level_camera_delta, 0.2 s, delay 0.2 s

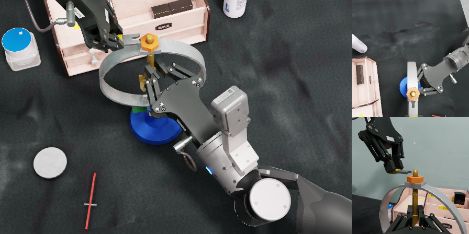R -33 673 423, -61 -20 77, 78 0 62, 10. L -82 598 422, 36 93 6, 12 2 -99, 15. Camera 860, 0 89 45, 100 0 0

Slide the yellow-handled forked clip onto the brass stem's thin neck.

R502491500500500500490 L500500500500500500485
